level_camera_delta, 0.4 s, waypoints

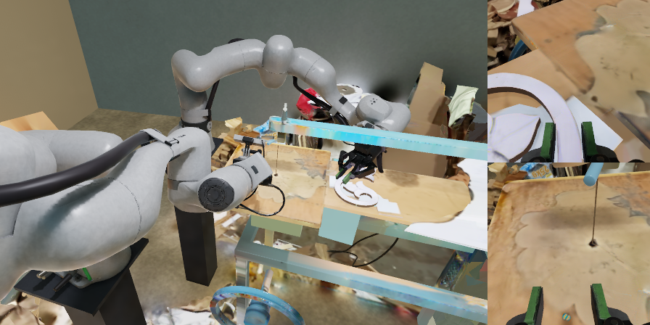R 31 548 765, 25 45 86, 96 1 -28, 38. L 335 632 852, -70 47 -55, -62 0 79, 20. Camera 652, 0 56 83, 100 0 0

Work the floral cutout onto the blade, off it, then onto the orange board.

R500500500500500500501 L494503518500504500480
